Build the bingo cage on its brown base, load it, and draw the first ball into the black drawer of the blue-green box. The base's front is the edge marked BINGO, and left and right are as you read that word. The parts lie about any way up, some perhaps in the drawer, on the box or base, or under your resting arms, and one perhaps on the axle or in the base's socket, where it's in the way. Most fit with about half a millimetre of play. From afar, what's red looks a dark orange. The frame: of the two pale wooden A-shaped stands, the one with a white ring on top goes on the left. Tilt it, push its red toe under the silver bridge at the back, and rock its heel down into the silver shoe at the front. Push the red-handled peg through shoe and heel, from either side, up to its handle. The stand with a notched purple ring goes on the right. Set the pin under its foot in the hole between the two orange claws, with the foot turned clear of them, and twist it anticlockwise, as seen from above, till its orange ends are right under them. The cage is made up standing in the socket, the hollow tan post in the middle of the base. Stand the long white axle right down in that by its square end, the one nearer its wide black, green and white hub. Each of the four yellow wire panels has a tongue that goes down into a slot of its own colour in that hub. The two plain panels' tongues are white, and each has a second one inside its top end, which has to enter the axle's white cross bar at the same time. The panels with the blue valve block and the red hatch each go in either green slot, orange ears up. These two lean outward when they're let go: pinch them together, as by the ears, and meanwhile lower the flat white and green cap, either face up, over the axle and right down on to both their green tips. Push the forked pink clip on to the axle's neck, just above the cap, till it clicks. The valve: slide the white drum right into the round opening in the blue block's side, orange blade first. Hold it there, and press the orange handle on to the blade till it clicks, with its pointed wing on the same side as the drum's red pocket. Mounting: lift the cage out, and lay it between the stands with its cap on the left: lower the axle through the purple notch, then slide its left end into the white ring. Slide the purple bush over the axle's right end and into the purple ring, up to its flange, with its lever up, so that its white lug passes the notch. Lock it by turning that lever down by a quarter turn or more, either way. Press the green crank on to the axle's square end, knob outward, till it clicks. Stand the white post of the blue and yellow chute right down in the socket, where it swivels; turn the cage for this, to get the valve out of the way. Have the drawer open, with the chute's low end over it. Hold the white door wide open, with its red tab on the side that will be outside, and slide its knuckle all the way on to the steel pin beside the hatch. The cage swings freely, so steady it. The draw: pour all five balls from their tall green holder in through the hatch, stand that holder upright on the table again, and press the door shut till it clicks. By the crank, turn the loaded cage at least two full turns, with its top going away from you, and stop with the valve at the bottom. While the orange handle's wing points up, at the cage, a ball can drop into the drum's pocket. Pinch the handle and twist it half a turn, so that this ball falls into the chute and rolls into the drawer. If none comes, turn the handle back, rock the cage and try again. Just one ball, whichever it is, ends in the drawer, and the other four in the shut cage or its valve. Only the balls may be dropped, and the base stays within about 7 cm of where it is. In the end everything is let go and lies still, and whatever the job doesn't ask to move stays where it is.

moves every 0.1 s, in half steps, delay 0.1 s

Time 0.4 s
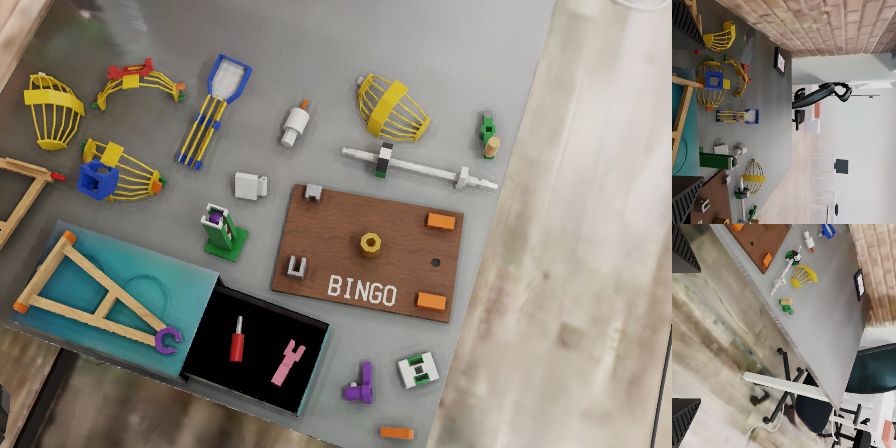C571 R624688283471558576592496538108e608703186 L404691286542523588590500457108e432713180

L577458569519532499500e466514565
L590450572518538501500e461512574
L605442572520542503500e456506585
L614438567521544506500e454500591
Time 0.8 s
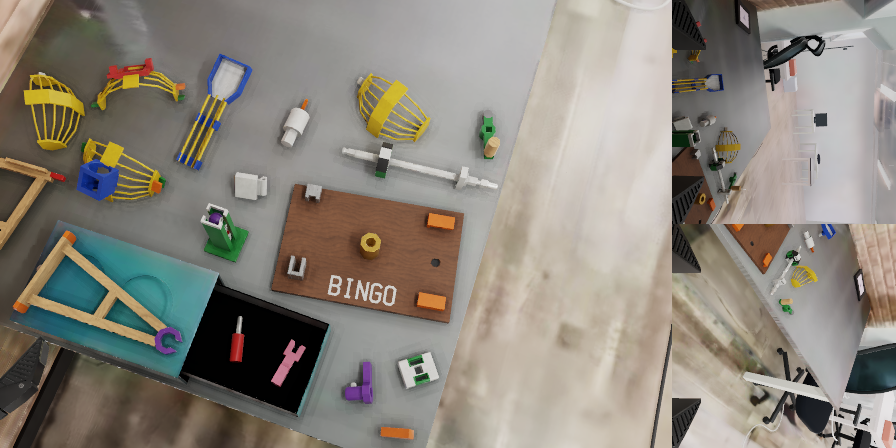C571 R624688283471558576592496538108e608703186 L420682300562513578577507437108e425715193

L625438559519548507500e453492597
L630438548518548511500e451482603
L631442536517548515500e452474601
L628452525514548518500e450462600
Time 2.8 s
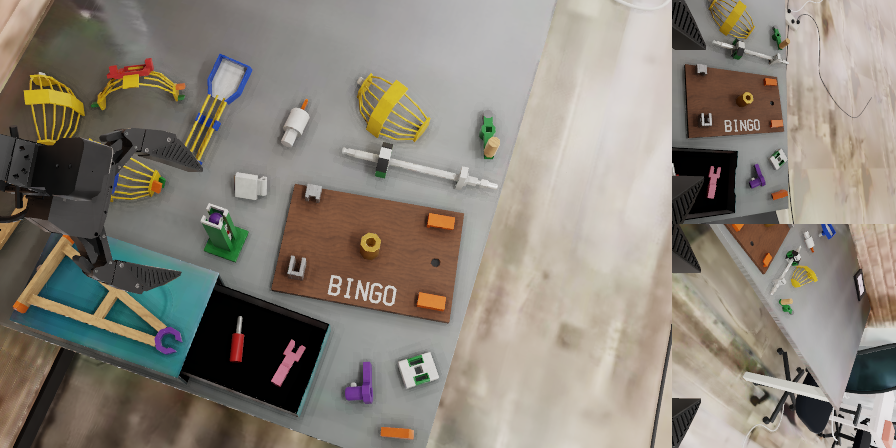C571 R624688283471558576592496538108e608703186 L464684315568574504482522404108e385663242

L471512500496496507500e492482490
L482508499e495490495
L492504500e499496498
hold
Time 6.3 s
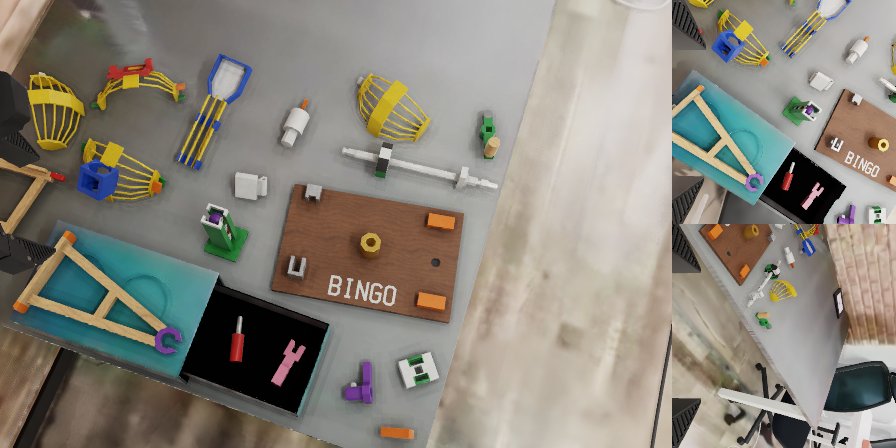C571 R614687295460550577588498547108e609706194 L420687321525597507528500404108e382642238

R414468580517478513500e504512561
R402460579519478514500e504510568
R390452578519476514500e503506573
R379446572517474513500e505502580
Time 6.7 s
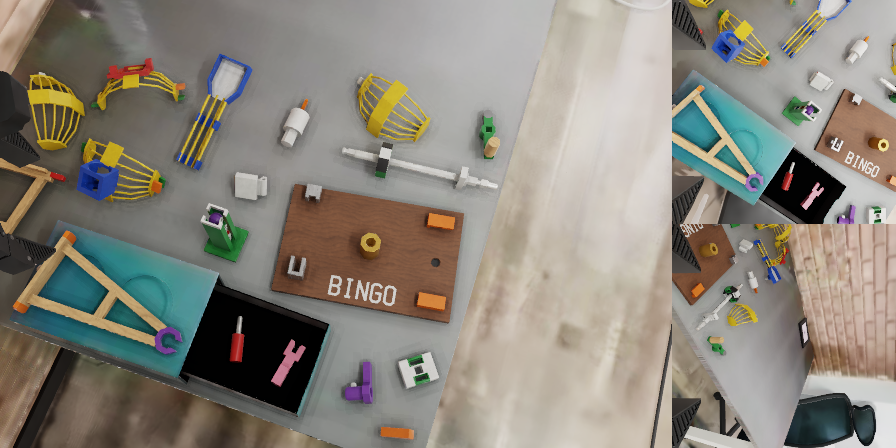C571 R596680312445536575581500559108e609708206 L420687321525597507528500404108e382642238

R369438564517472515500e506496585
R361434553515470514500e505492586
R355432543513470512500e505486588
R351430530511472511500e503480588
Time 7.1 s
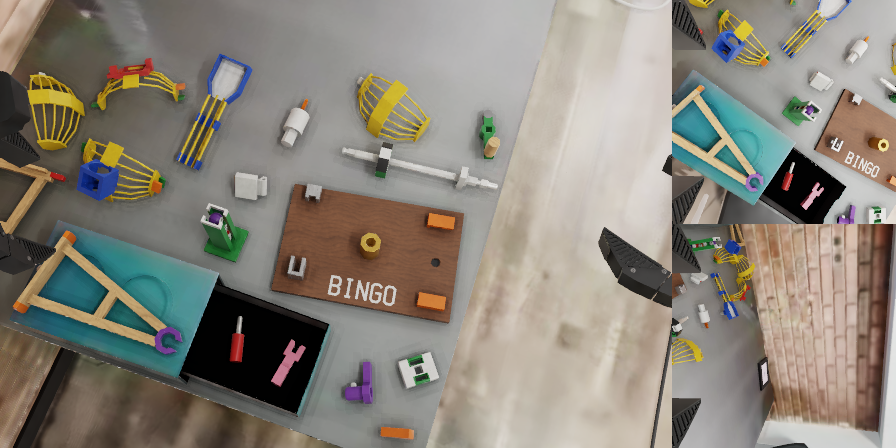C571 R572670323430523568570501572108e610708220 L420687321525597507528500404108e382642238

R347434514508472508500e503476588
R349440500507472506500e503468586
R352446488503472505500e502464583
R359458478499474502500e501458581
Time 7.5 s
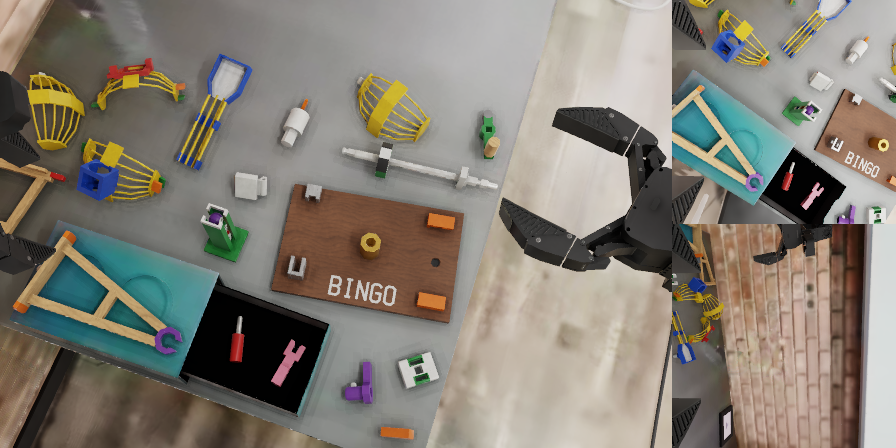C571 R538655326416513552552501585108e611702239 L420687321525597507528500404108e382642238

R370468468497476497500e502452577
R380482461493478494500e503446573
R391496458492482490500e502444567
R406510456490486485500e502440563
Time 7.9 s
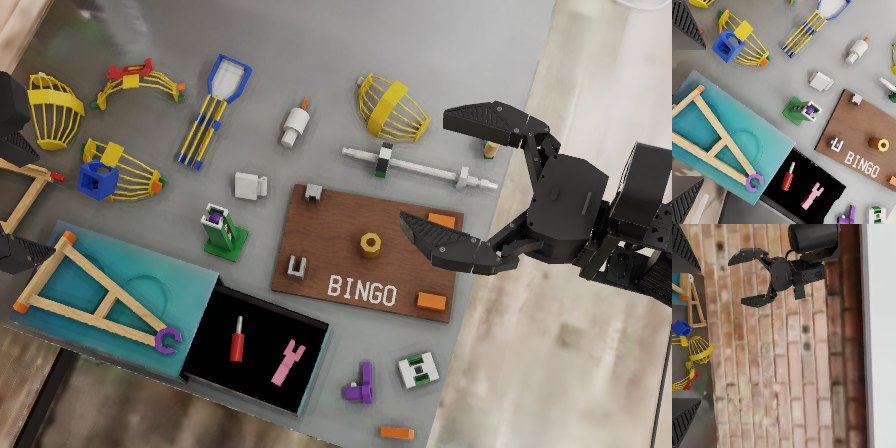C571 R511650320409516537539504592108e611693254 L420687321525597507528500404108e382642238

R421524456486488482500e503438557
R438534462487492478500e503436551
R455544467486496475500e504436545
R471550471487500473500e505436536
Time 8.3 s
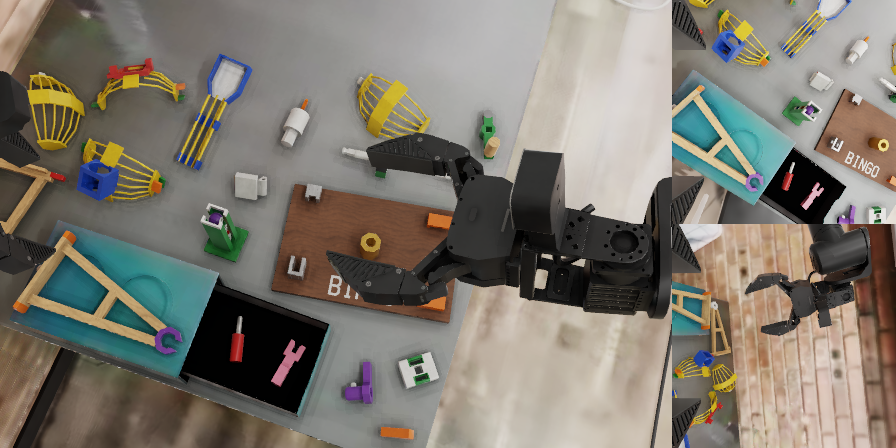C571 R496656311410532529533509594108e611681265 L420687321525597507528500404108e382642238

R487556480487504472500e506436533
R500558485488506470500e505436526
R513560491488510468500e506438522
R526556497488512468500e505442518
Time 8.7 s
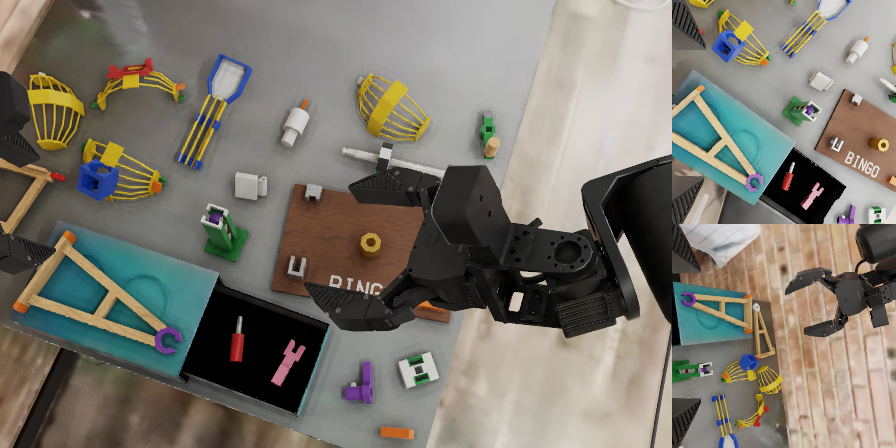C571 R494668306419553527539512591108e612668271 L420687321525597507528500404108e382642238

R535552499490512470500e507446512
R544548506491514471500e508448508
R550544507491514471500e507452506
R550536507493514473500e505456504
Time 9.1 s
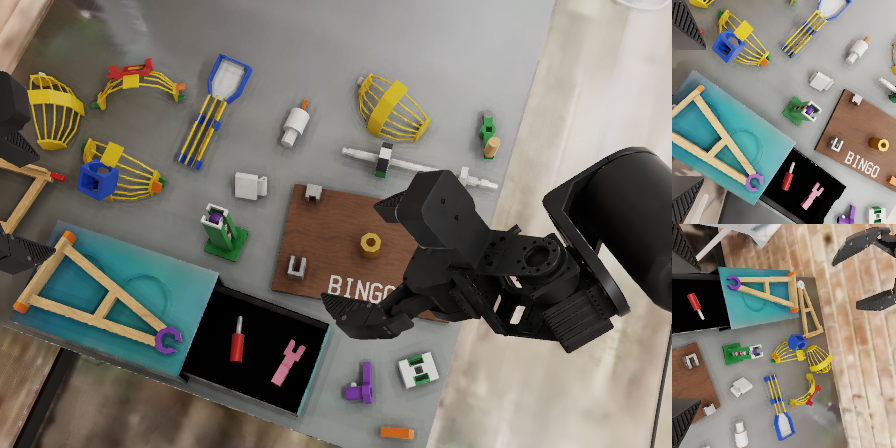C571 R502679306436571529549509587108e614658273 L420687321525597507528500404108e382642238

R551530510494514476500e506460502
R549526509494514478500e506464500
R545520510495512480500e504470499
R540514507497510482500e504476499
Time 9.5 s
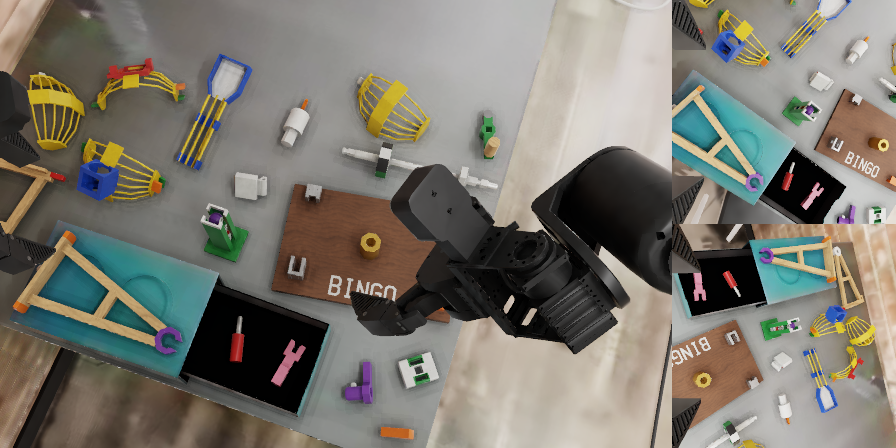C571 R511685307450581531558505582108e615651274 L420687321525597507528500404108e382642238

R533510507497508487500e505480497
R524508504498506491500e505486497
R515504504499504496500e503492497
R506500502e502496499
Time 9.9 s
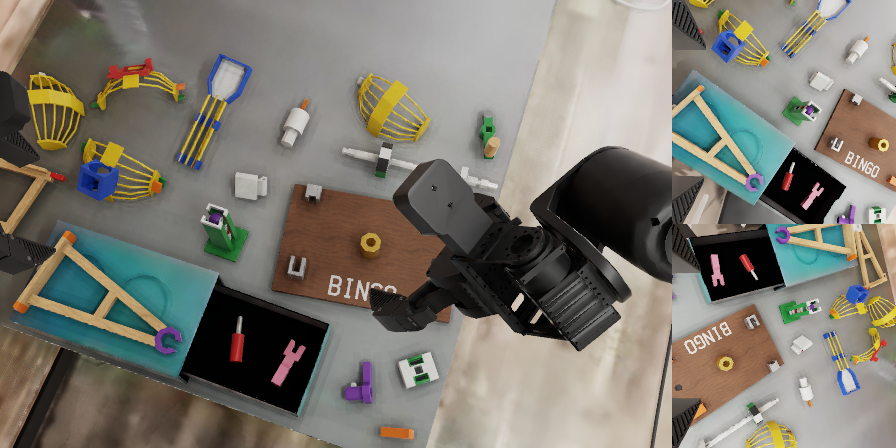C571 R518687308461586531563500578108e616647274 L420687321525597507528500404108e382642238

hold
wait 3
R499500502e500500500
R493500502497504503500e500504500
R482498503493510511500e498508501
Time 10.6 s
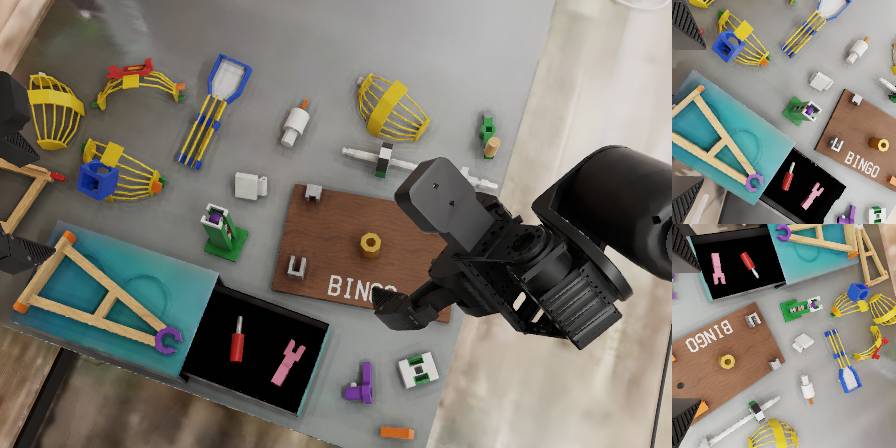C571 R518687308461586531564501577108e616647274 L420687321525597507528500404108e382642238

R472498505489514516500e496516501
R464498509485516519500e493520504
R459496512482520522500e490524506
R455494519480526526500e491528504
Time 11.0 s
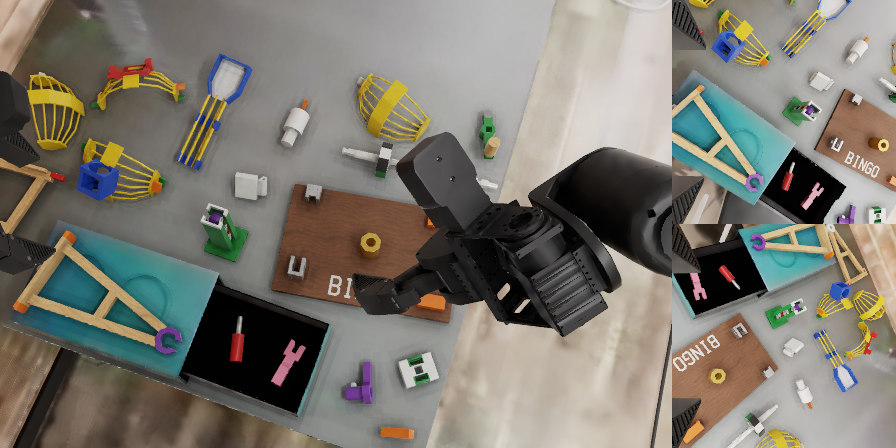C571 R514686310455585529570512571108e615649274 L420687321525597507528500404108e382642238

R454494523478528527500e491532504
R454494531473530530500e489534503
R456494540471534531500e487538501
R464498548470540533500e488542499
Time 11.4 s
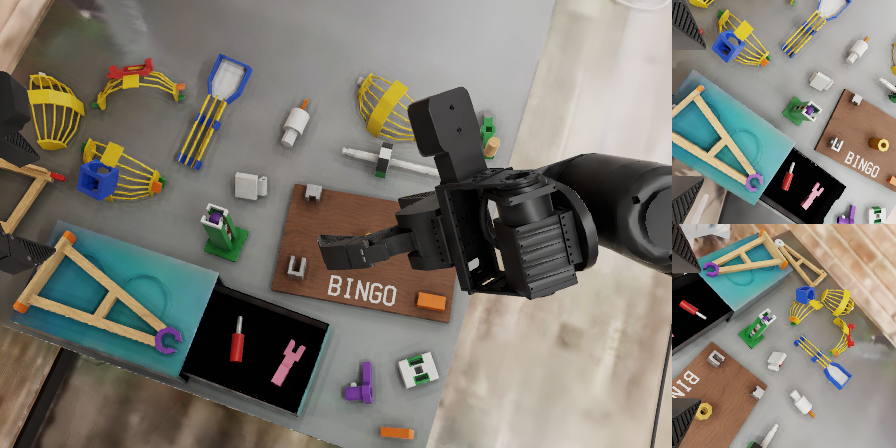C571 R503684317443578527578540548108e613656274 L420687321525597507528500404108e382642238

R469502554468542533500e489546495
R479508561466544532500e487546494
R487514569466546532500e488546492
R500526575464548532500e488548491
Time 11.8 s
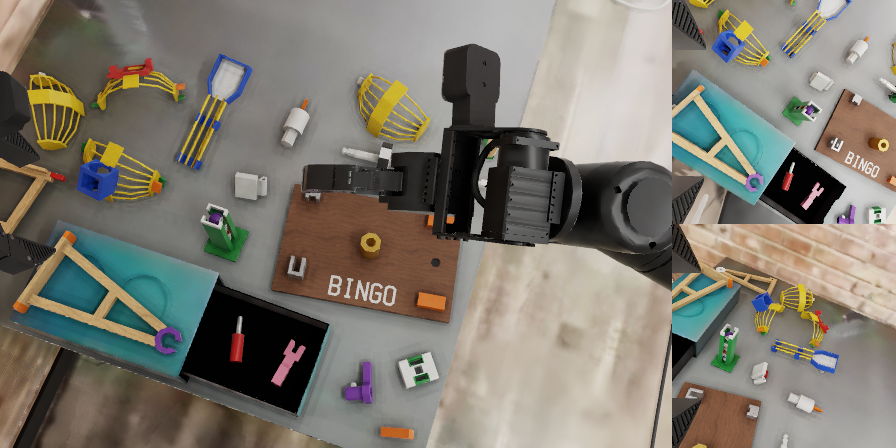C571 R498684329435570530575566510108e611664274 L420687321525597507528500404108e382642238

R510536575463550529500e487550488
R523548575463552527500e487550486
R533560569464552525500e488548482
R545572564463552523500e488546482
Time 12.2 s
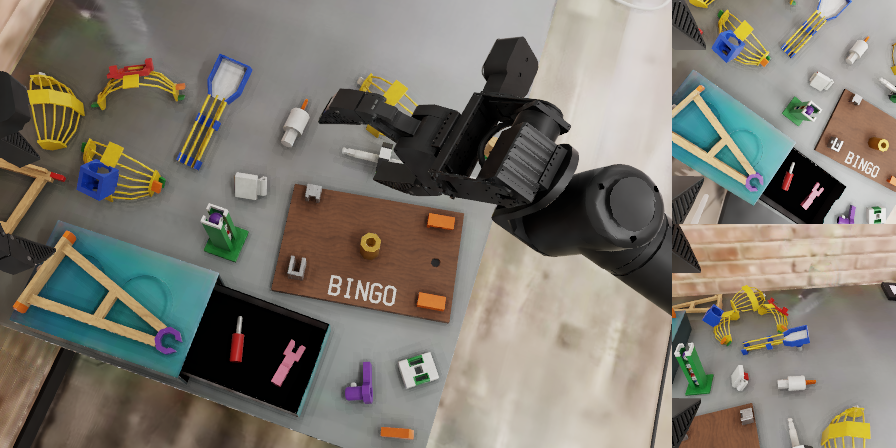C571 R502691346433564538555577467108e609674271 L420687321525597507528500404108e382642238

R551582555463552521500e489546480
R558590547464552517500e489544480
R563596536465550513500e487542480
R564598524466546511500e489538478
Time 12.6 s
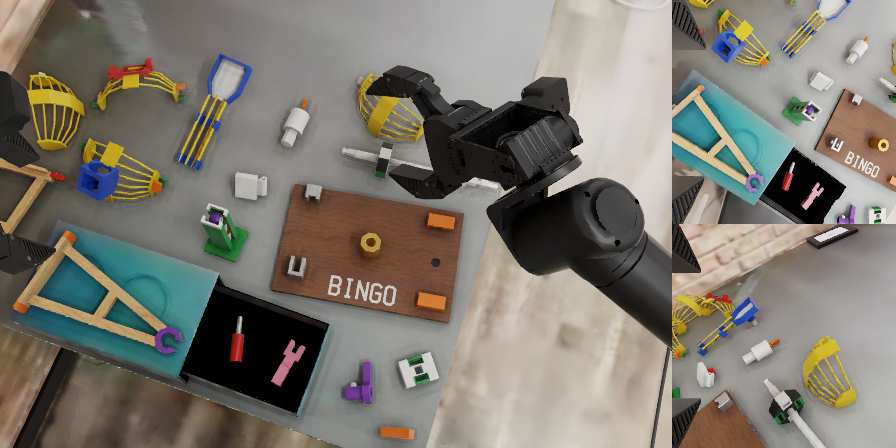C571 R513707358441566546524569432108e607682267 L420687321525597507528500404108e382642238

R563598511468542510500e491536479
R562596502471540509500e492532477
R557590495474536505500e491530479
R551580489476532504500e493526481
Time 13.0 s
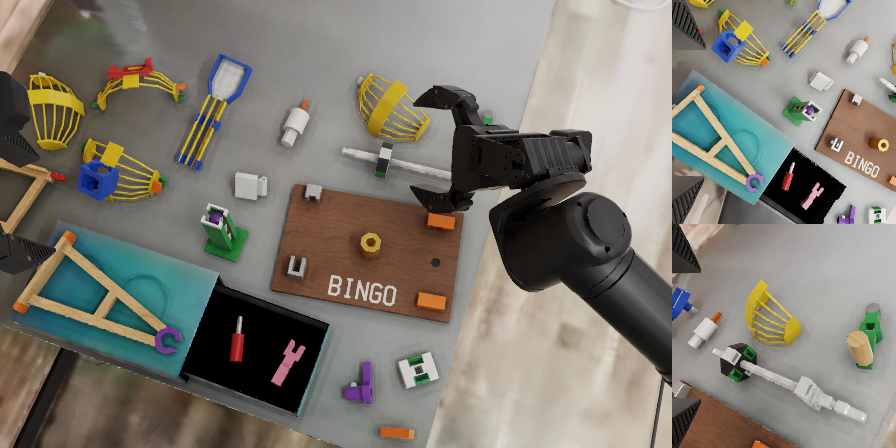C571 R527726361451573548496553415108e605689263 L420687321525597507528500404108e382642238

R544568485481528503500e494520484
R535556485483522502500e495516486
R525542486487514503500e496512491
R513524491493508502500e498508493
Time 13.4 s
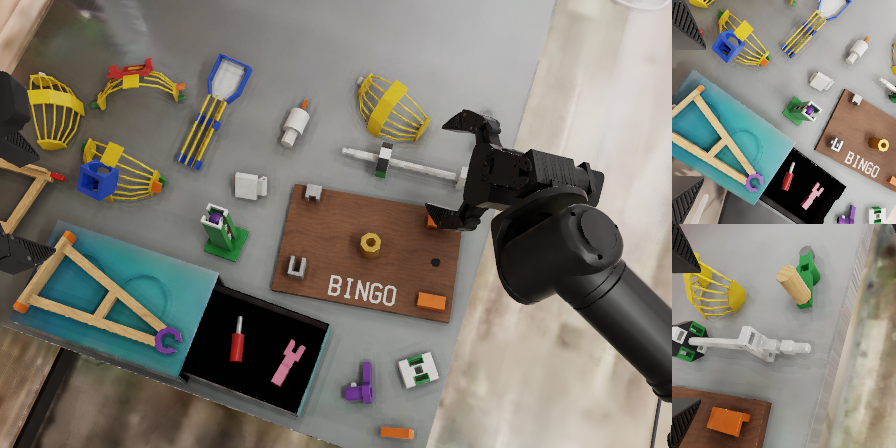C571 R536739358459579546480541411108e604692261 L420687321525597507528500404108e382642238

R505510495e499504498
hold
hold
hold
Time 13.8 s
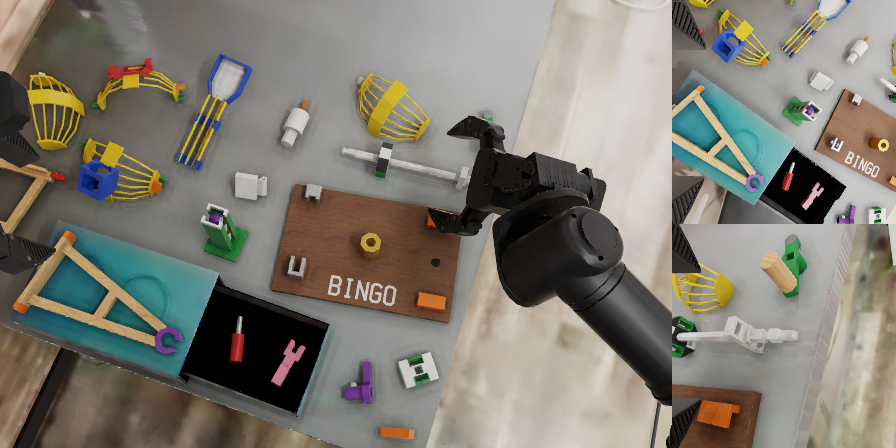C571 R537741358460579545477539411108e604693260 L420687321525597507528500404108e382642238

hold
R495506503500500500460
R492510506500500500460
R492510506498500499460
R494508507500500500460
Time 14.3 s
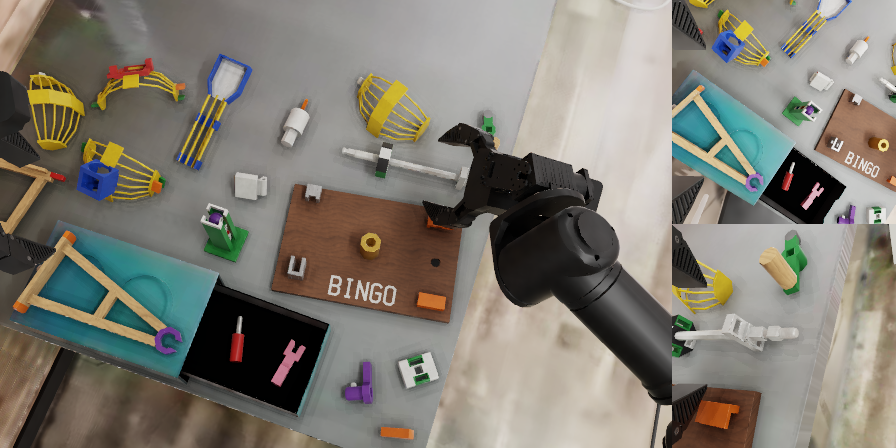C571 R536743358460580545477539411080e603694260 L420687321525597507528500404108e382642238

R494506507500500500460e482514497
R495508505500500500470e480516497
R491510502499500502483
R497510503500500500494
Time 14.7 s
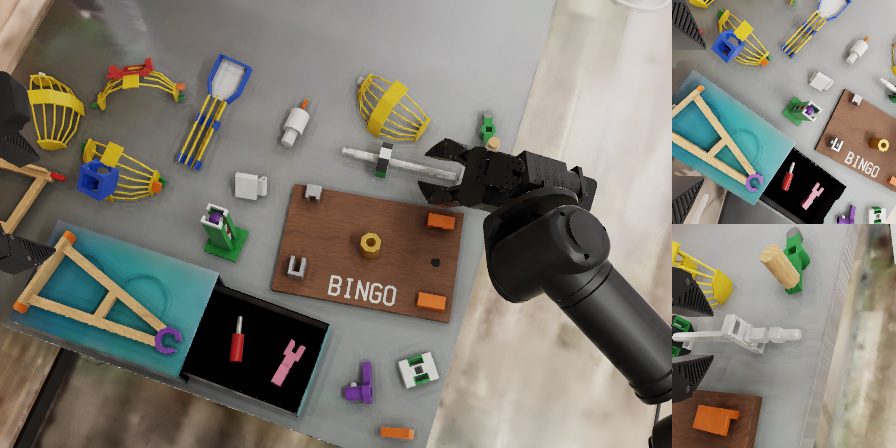C571 R535744359460579545477539411038e600695260 L420687321525597507528500404108e382642238

R496508505
R497506503
R495506503
R497504503
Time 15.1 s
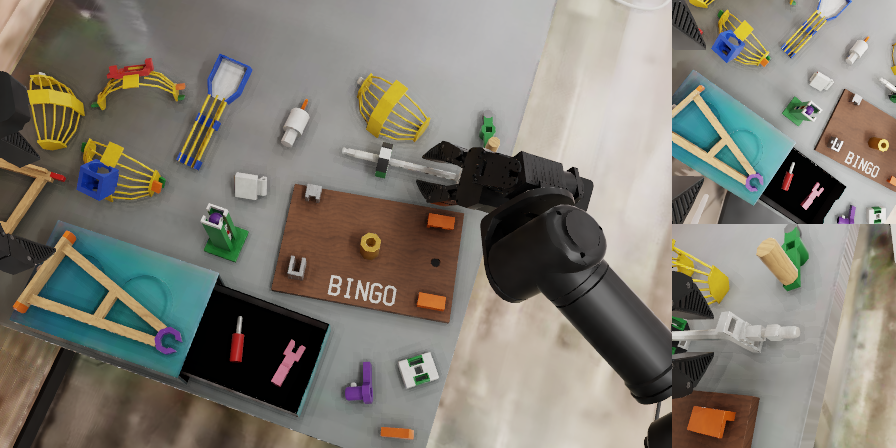C571 R535745360460580545476539411032e599696260 L420687321525597507528500404108e382642238

R495504503
R496504505
R496502505
R497502503
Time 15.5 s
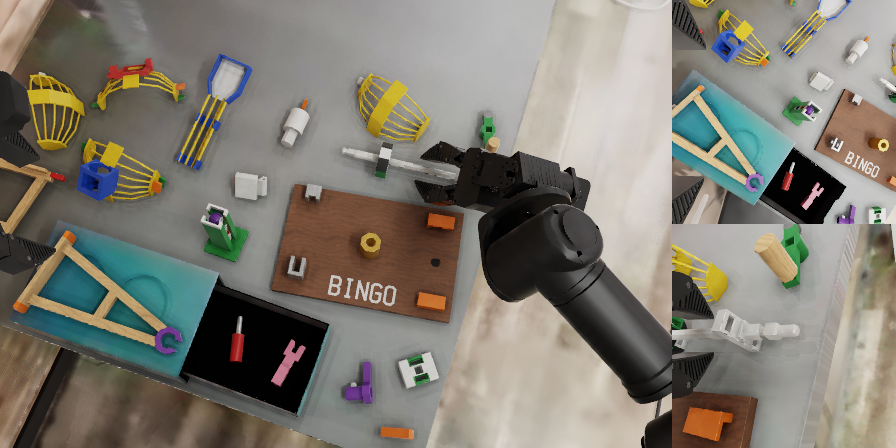C571 R534747360460580545476539411032e598696260 L420687321525597507528500404108e382642238

R495502503
R495502503
R497502503
R496502505
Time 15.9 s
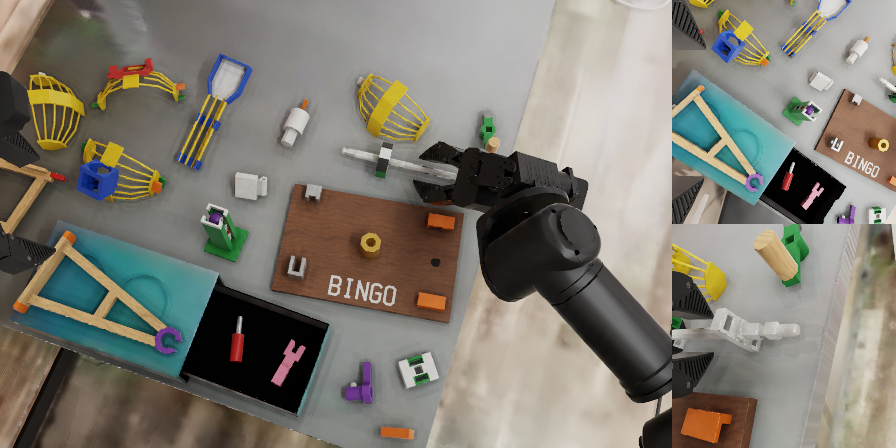C571 R534747361460580545476539411032e598696261 L420687321525597507528500404108e382642238

R496502505
R497502503
R497502503
hold
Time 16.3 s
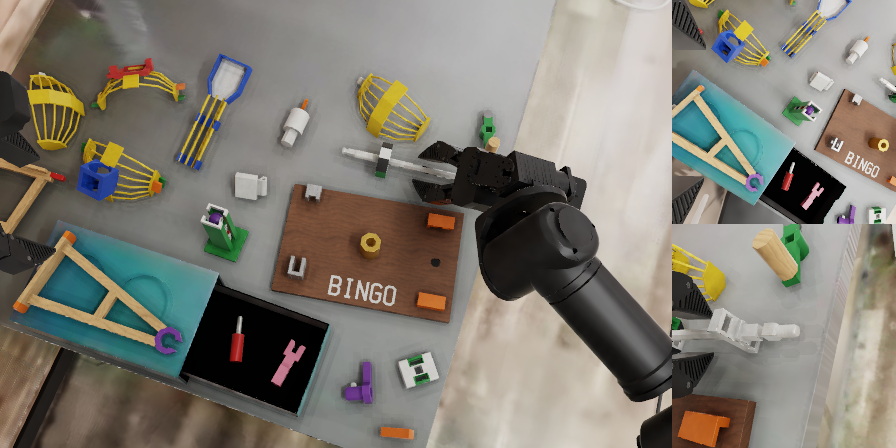C571 R534748361460580545476539411032e597696261 L420687321525597507528500404108e382642238

hold
hold
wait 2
R500498500500498500468
R500500500500500500468
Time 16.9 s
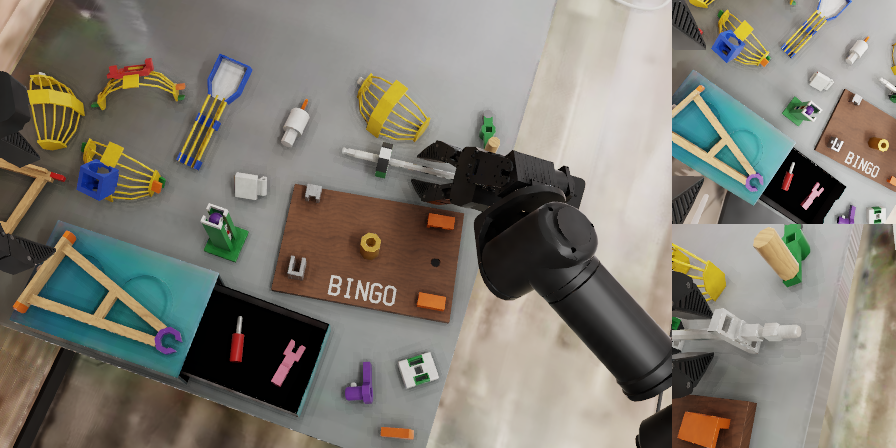C571 R533748361460579545477539411028e597696261 L420687321525597507528500404108e382642238

R502500501498500499477
R502502501498500499490
R502502501500500500490
R501502498500500500490
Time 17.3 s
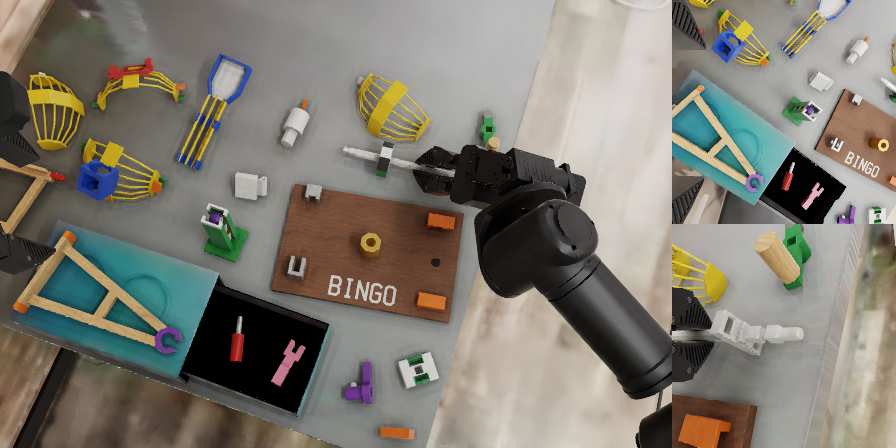C571 R533748362460580545477539411011e597696262 L420687321525597507528500404108e382642238

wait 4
R500460500e506488510
R499382502e512462530
R498352506e515454537
R499406512506500502490e509472521
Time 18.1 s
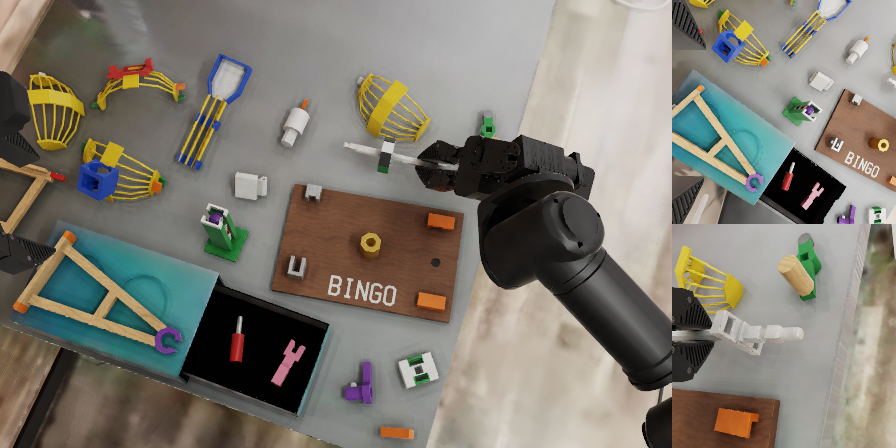C571 R533735360460581543477537410011e598693264 L420687321525597507528500404108e382642238

R501476504
hold
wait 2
R507504506505502495490e502500499
R520512518517504484490e505502495
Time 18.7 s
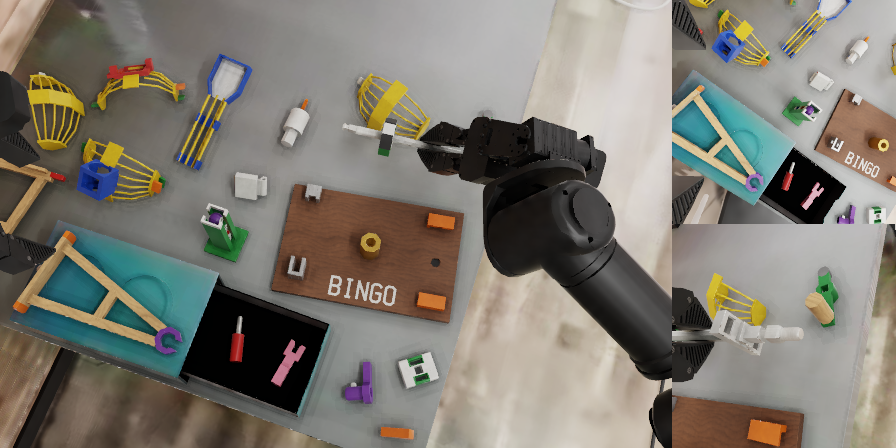C571 R533728362460579546477539411011e599690266 L420687321525597507528500404108e382642238

R533520530531504471490e509504490
R540518534544504460490e514506485
R536504528556500455490e518508480
R515482514565492453490e521510477
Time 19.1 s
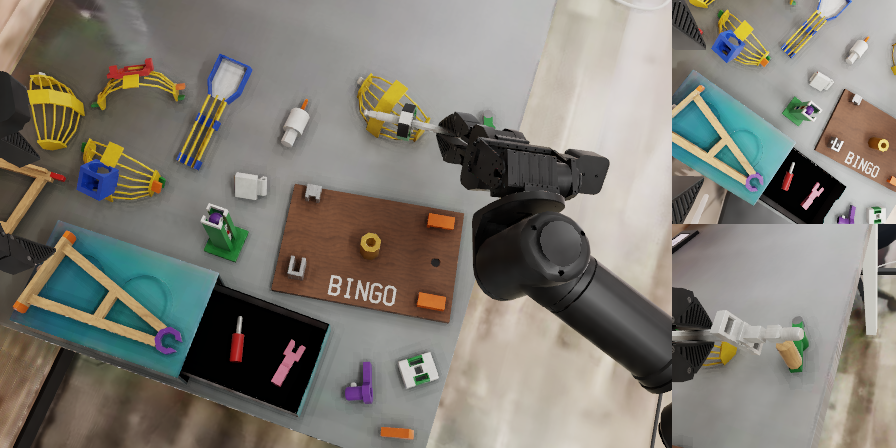C571 R541729370480570568485567427011e602691264 L420687321525597507528500404108e382642238

R491464495568486456490e523508475
R465448470568478463490e524508473
R443440443566472470490e526506472
R434442422560472477490e524506473
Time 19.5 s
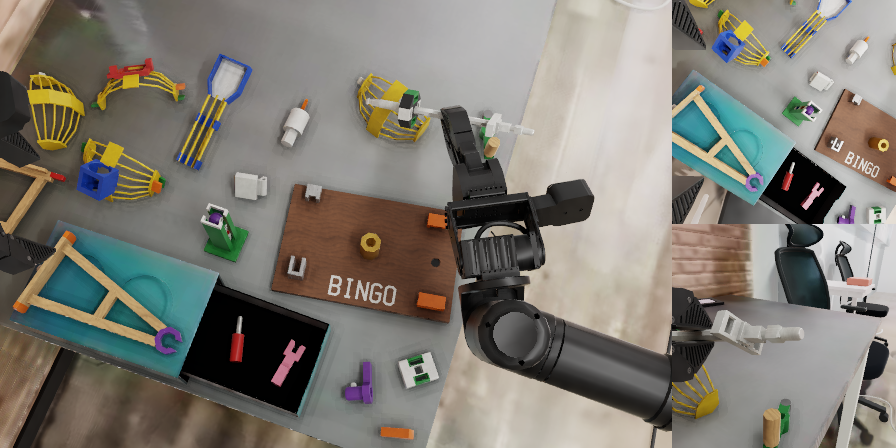C571 R539717369486530594514595472011e606692259 L420687321525597507528500404108e382642238

R434450414548472484490e520504479
R444462423536476491490e517502482
R468478450520486495490e509502488
R487496478506494500490e504502495
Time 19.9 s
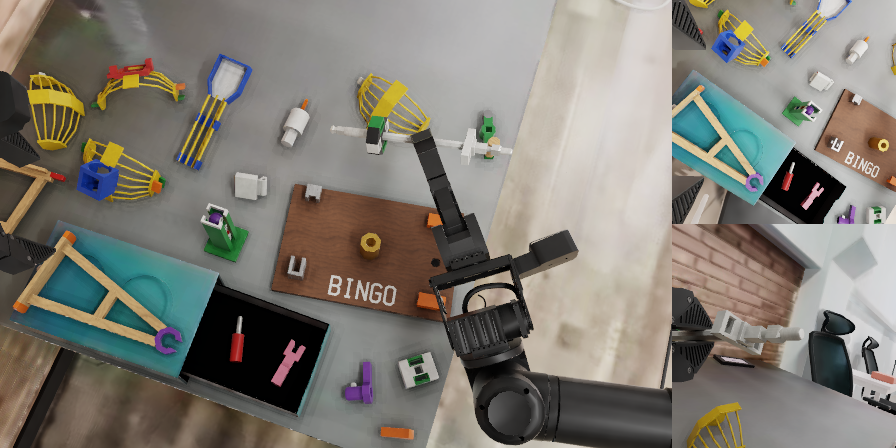C571 R527706354471500596526596507011e610693255 L420687321525597507528500404108e382642238

R497500495
hold
hold
hold
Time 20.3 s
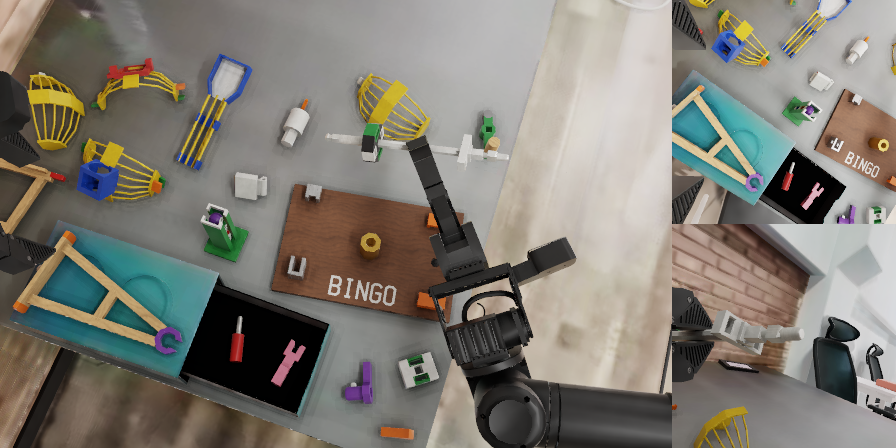C571 R527706353470499595525596509011e611693254 L420687321525597507528500404108e382642238

R492488500505498497490e499498504
R474460503517490492490e499490512
R446424506535480487490e499478525
R421392501551468479490e500464537
R398384485560460471490e502452544
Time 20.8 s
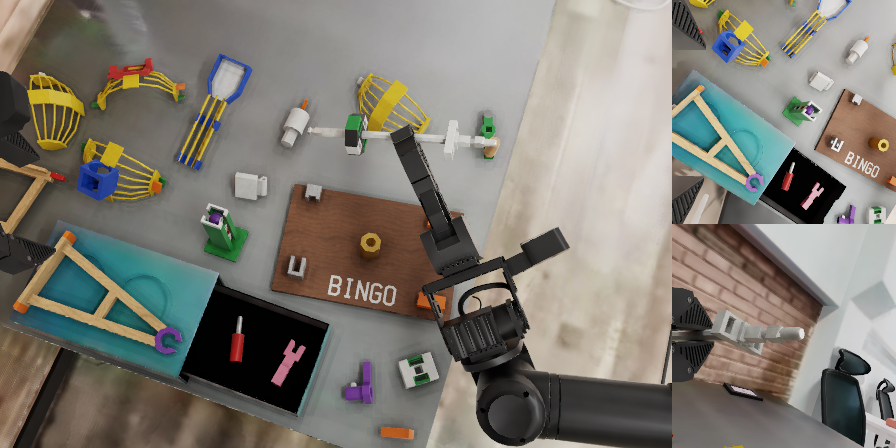C571 R518696352459485590530591529011e611690257 L420687321525597507528500404108e382642238

R388388463568452465490e503442549
R383412441572446457490e503432549
R394450425570442451490e506424547
R412494420565440443490e507416543
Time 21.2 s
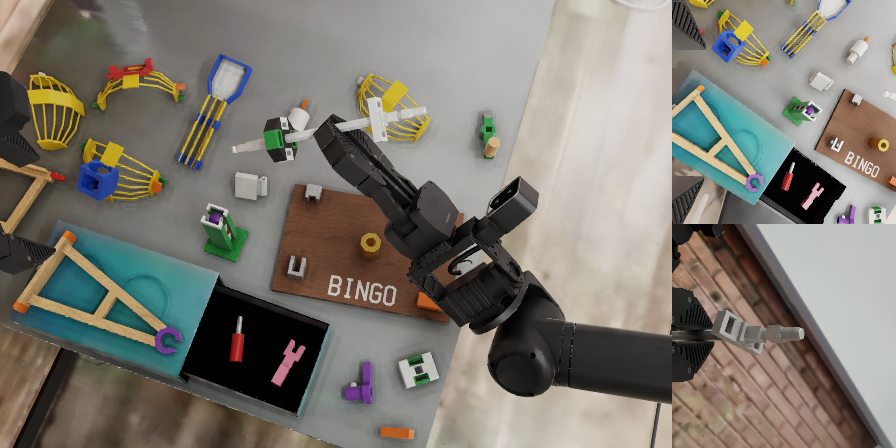C571 R494676341423464553528556578011e611679266 L420687321525597507528500404108e382642238

R445538427561442438490e506412537
R486572446551446433490e506410531
R527592470542452431490e508412523
R565596497533460432490e508416515
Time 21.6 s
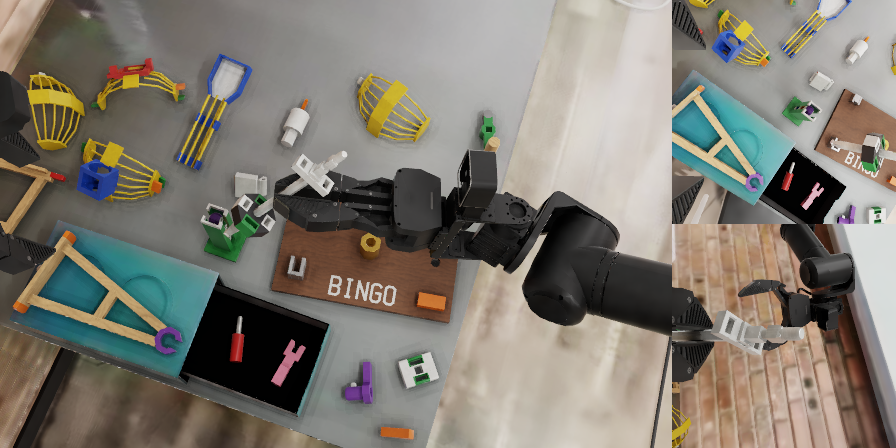C571 R484687324400494502502511599011e612662273 L420687321525597507528500404108e382642238

R591586517526470437490e508422508
R604570530518480443490e508430502
R598548535511486451490e506442500
R580528532508492465490e504458499
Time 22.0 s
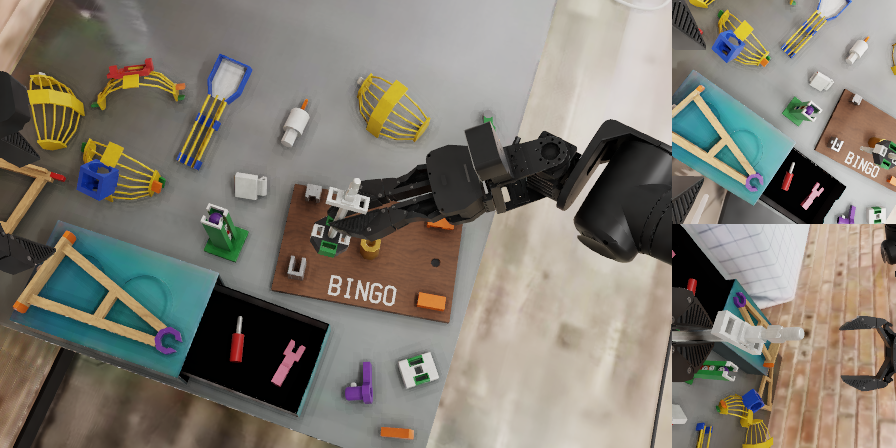C571 R502705325409538482481500598011e614648275 L420687321525597507528500404108e382642238

R550510522505498481490e503474497
R522502510502500492490e502488499
R507500504
R501498504
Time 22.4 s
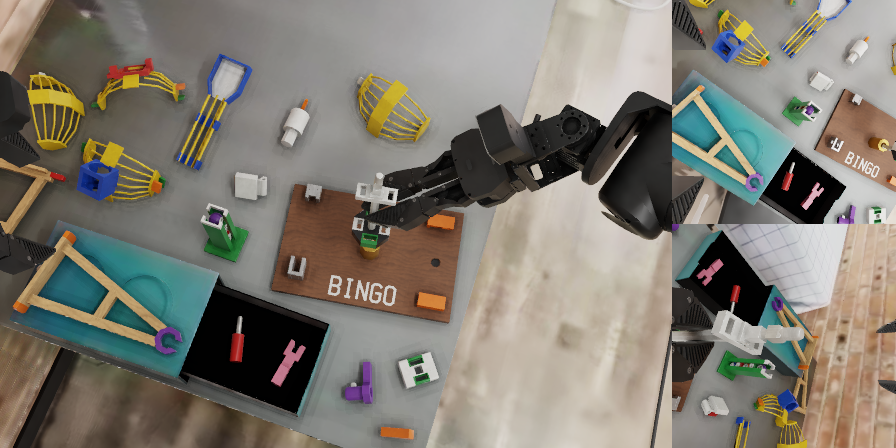C571 R511708328415550481478500598011e614643275 L420687321525597507528500404108e382642238

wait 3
R501500502
hold
R501506502
R502512501
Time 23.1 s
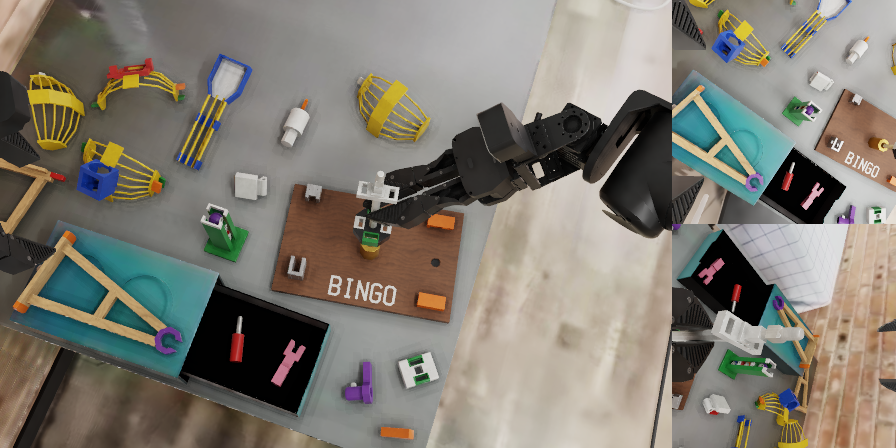C571 R511708329416550481479500598011e614643275 L420687321525597507528500404108e382642238

R501516498
R501516498
R500514500
R500514500
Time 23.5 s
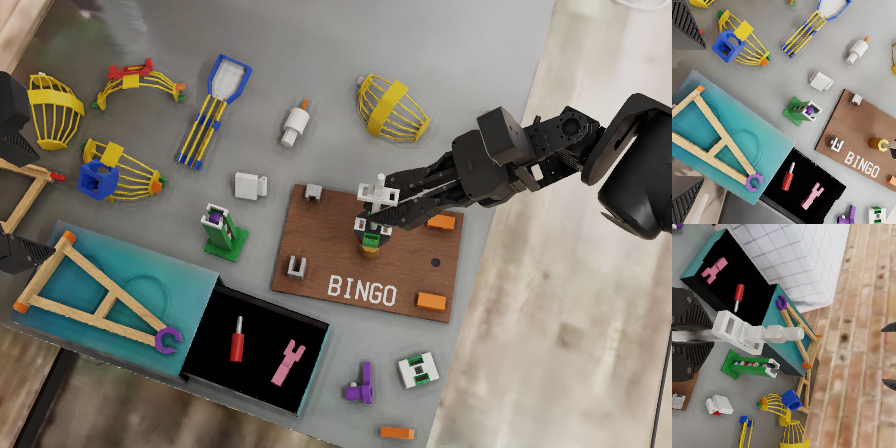C571 R511710329416550481478500598011e614644275 L420687321525597507528500404108e382642238

R498512499
R498512499
R500510500
R500510500
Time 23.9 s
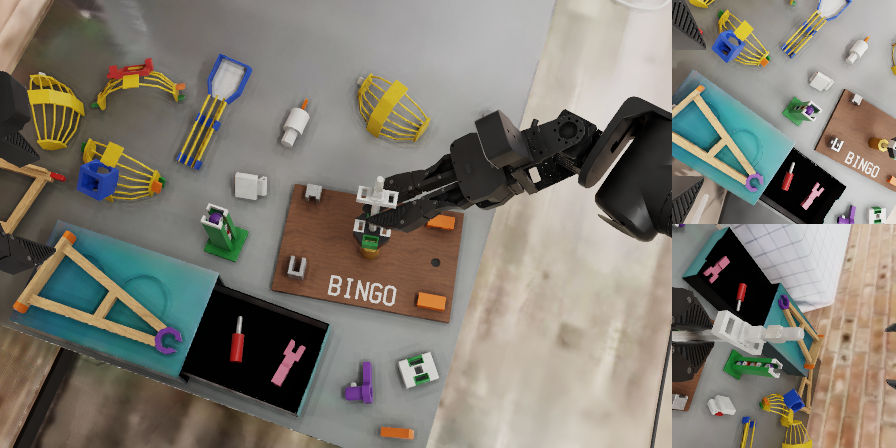C571 R511712329416550481478500598011e613645276 L420687321525597507528500404108e382642238

R500510500
R500508500
R500508500
R500506500
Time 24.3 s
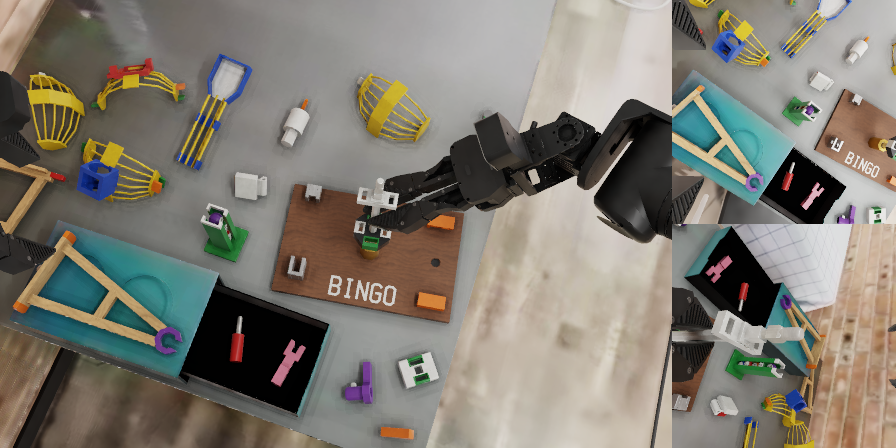C571 R511713329416550481478500598011e613646276 L420687321524597507528500404108e382642238

R500508500
R500508500
R500508500
R500508500
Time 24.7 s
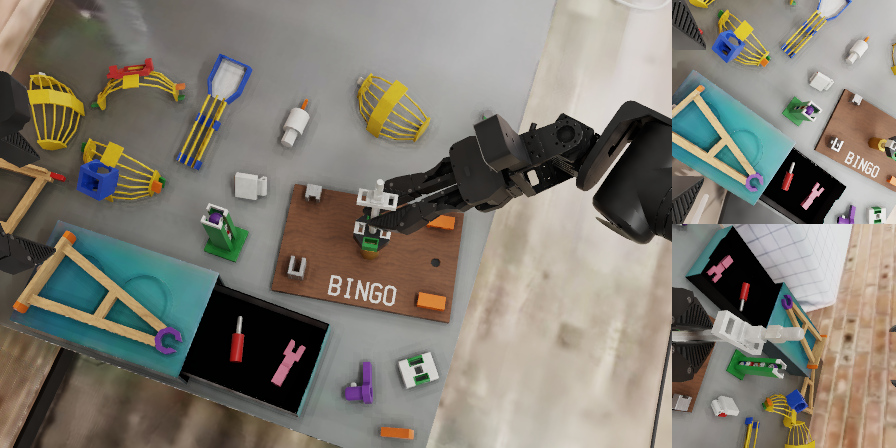C571 R511714329416550481478500598011e613646276 L420687321525597507528500404108e382642238

R500508500
R500506500
R500506500
R500508500
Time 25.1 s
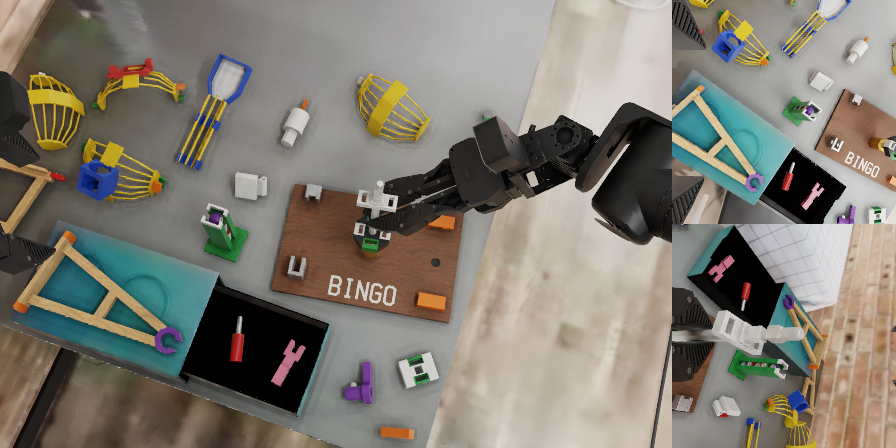C571 R511715329416550481478500598011e612647276 L420687321525597507528500404108e382642238

R500508500
R500506500
hold
hold
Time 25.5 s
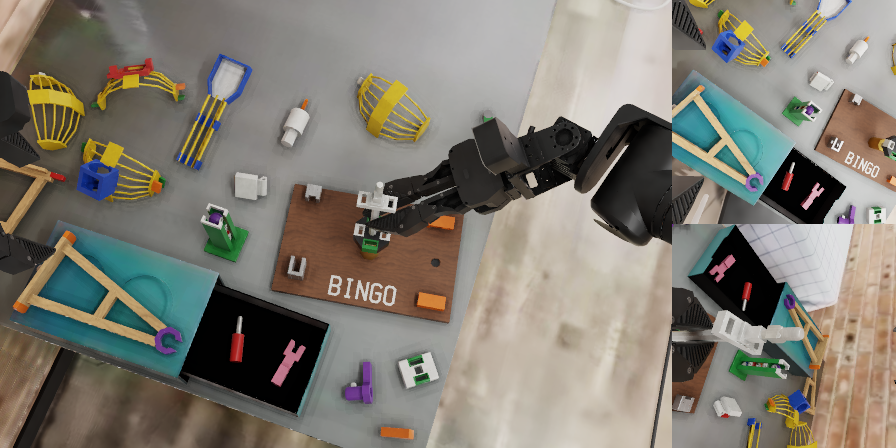C571 R511716329416550481478500598011e612647276 L420687321525597507528500404108e382642238

hold
R500504500
R500506500
R500506500
R500506500
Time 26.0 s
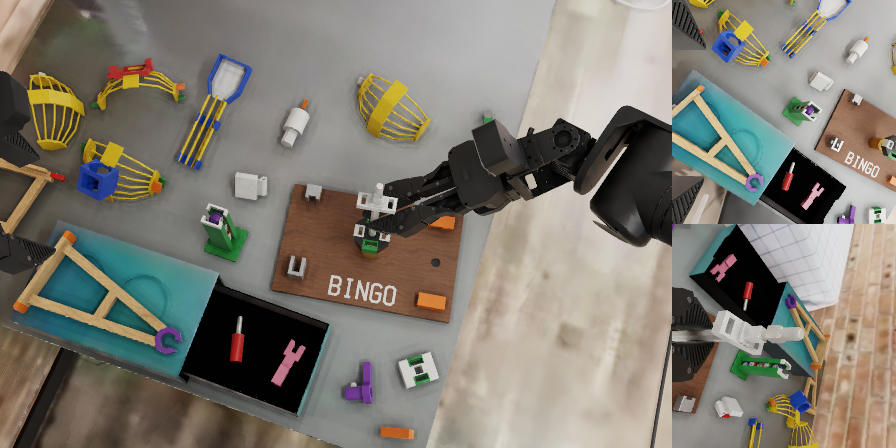C571 R511717329416550481478500598011e612648276 L420687321524597507528500404108e382642238

R500506500
R500506500
R500504500
R500504500
